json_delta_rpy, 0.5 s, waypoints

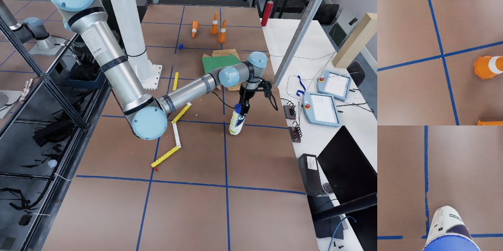R 653 -456 213, 0 0 -100, -1 -100 0, 74. L 476 810 246, 11 3 -99, -22 -97 -5, 87. Camera 421 -1128 995, -4 57 -82, 100 7 0

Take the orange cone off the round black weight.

{"right": {"position": {"x": 1.1, "y": -2.9, "z": 0.5}, "rotation": {"roll": 0.0, "pitch": 0.5, "yaw": -0.5}, "grip": 1.00}}
